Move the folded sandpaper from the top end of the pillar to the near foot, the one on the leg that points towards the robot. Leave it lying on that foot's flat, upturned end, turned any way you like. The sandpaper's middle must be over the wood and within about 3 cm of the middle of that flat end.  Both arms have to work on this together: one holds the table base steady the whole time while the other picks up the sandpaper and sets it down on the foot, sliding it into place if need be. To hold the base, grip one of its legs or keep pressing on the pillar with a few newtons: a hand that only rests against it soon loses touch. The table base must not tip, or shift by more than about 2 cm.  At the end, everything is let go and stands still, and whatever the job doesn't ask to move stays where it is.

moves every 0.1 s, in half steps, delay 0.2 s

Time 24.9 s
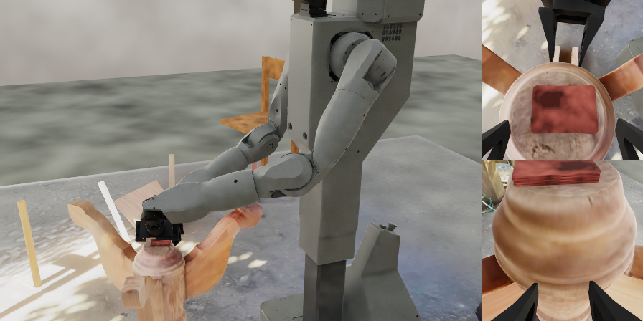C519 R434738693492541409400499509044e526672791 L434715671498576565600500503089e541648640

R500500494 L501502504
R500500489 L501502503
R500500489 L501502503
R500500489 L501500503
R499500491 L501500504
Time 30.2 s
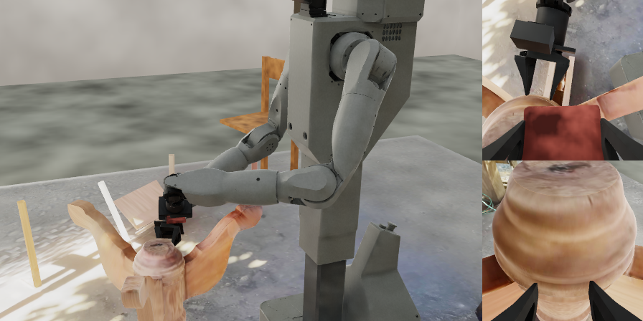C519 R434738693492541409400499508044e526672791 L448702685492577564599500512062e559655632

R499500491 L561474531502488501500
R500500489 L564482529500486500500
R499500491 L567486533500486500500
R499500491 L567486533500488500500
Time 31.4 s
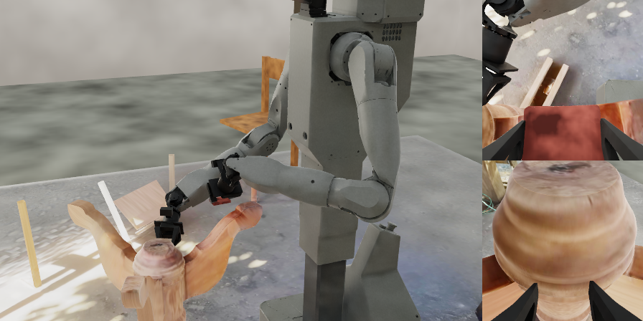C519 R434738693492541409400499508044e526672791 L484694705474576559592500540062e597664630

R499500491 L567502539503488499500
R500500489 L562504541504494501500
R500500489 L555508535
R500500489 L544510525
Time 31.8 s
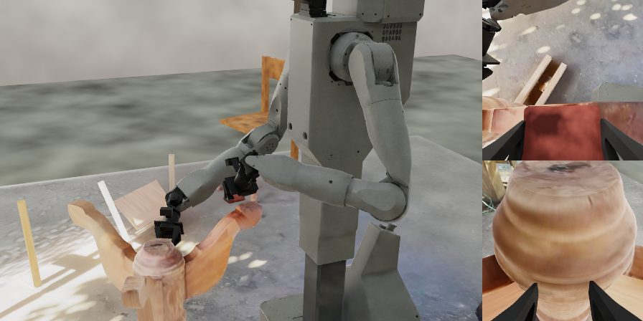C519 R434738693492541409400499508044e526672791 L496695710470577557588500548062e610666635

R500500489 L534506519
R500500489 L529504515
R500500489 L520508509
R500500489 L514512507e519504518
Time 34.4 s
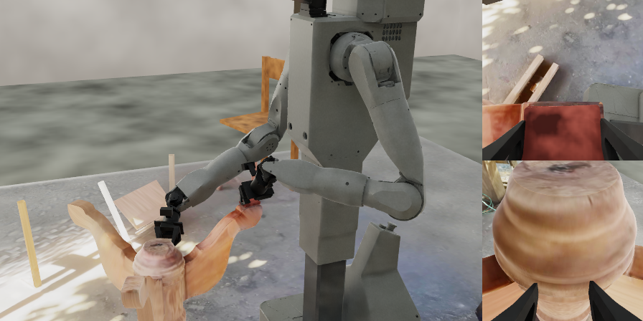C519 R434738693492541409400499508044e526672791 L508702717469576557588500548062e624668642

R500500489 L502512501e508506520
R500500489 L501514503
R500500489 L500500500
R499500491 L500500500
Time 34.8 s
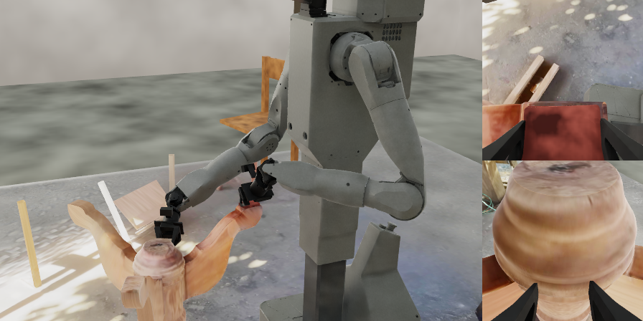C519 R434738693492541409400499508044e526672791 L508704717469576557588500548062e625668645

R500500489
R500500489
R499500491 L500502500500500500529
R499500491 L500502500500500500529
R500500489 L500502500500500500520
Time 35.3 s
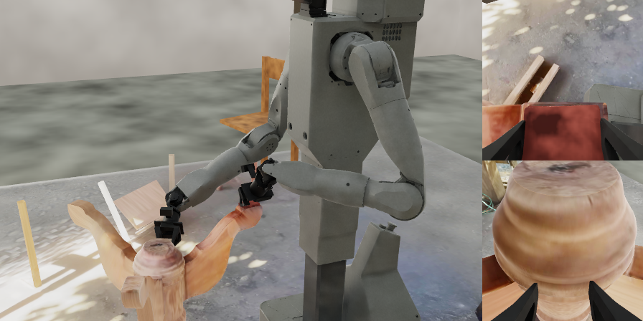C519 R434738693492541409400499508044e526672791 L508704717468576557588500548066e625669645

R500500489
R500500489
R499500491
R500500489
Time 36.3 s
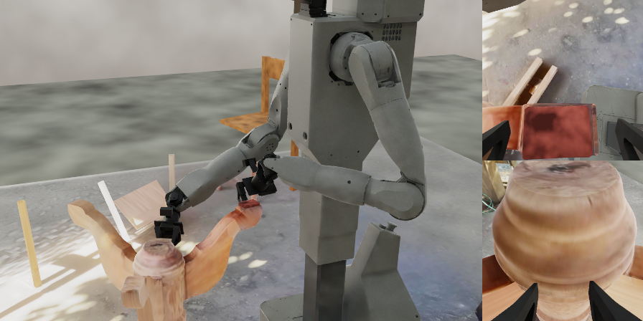C519 R434737693492541409400499509044e526672791 L509697717469575558588500548089e625668643

R503484550 L521474471e526490492
R506460566 L530462460
R504468553 L527468472
R500498534 L513492481
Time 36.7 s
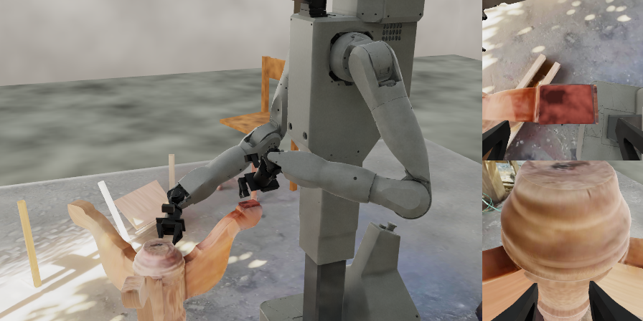C519 R435734698492540409400499509044e528673795 L511690710468575557588500548089e628666640

R503508510 L505504498
R508502495
R508502495
R504502499
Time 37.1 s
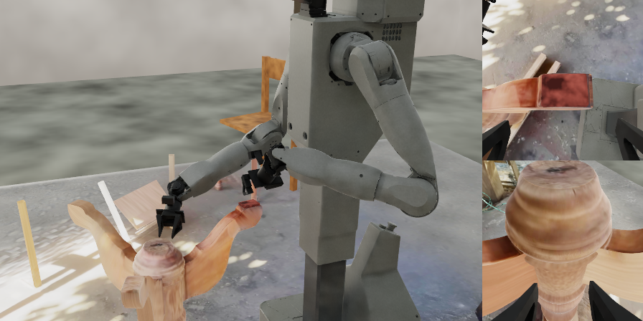C519 R434732706490541409400498510044e530672802 L513687706468576557588501548089e631663637

hold
hold
hold
hold
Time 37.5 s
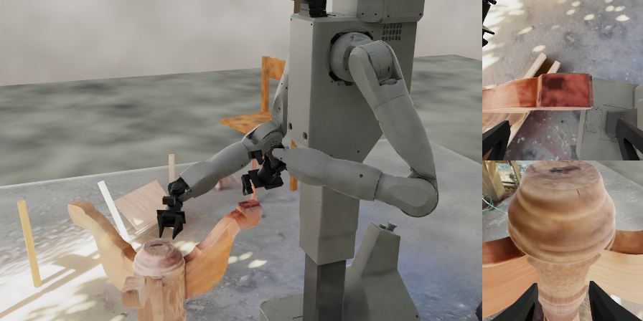C519 R434732705491541409400499510044e530673802 L513687706468576557588501548089e631663637

hold
hold
hold
hold
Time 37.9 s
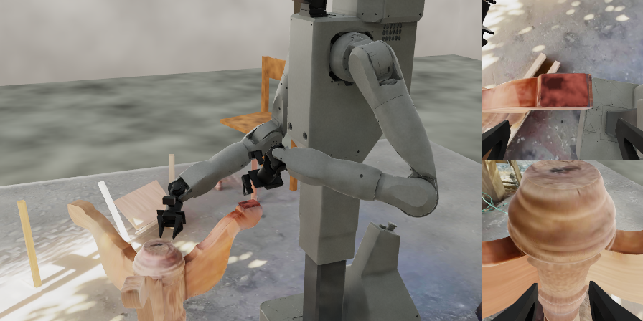C519 R434732705491541409400499509044e530673802 L513687706468576557588501548089e631663637

hold
hold
hold
hold
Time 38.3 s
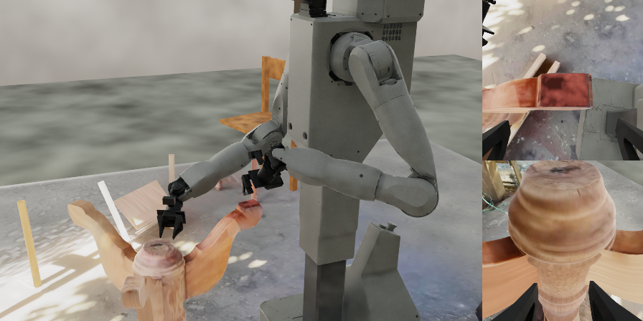C519 R434732705491541409400499509044e530673802 L513687706468576557588501548089e631663637

hold
hold
hold
hold
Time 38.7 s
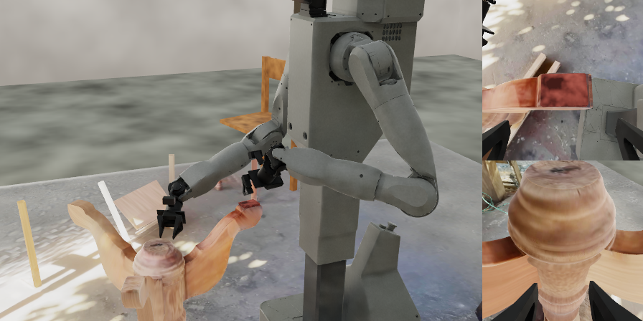C519 R434732705491541409400499509044e530673802 L513687706468576557588501548089e631663637

done
